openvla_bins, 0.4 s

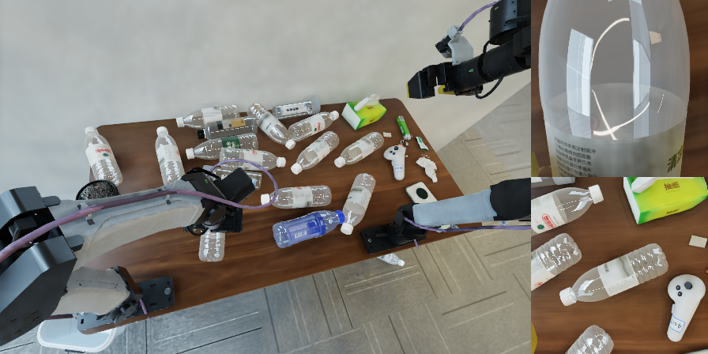R 399 -213 595, -24 0 97, 96 -15 24, 94. L -135 122 645, -13 34 93, 99 3 13, 86. Camera 687, 13 -47 -87

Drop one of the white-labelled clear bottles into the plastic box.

128 128 128 128 128 128 255 123 134 136 125 125 129 230
